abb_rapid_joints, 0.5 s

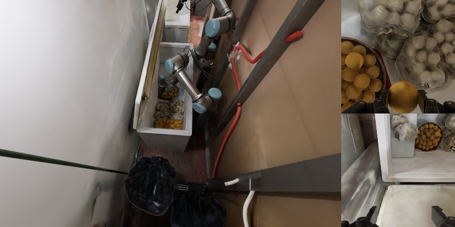R joints 24 -115 102 -91 -63 -62, 377 -522 1058, 50 -1 -87, 1 100 -1, 88. L joints 44 -23 100 -168 -88 -22, 509 -35 318, 5 1 -100, 41 91 2, 50. Camera 330 1027 1851, 3 -45 -89, -100 -7 0
T_ROB_R: MoveAbsJ [24.1,-114.8,102.3,-91.5,-63.5,-61.9], vmax, fine, tool0;
T_ROB_R: g_MoveTo 87.6;
T_ROB_L: MoveAbsJ [43.5,-23.2,99.6,-168.0,-88.1,-22.0], vmax, fine, tool0;
T_ROB_L: g_MoveTo 50.1;

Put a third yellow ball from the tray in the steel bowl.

T_ROB_L: MoveAbsJ [37.1,-10.8,71.3,-150.5,-90.0,-48.8], vmax, fine, tool0;
T_ROB_L: g_MoveTo 10.1;
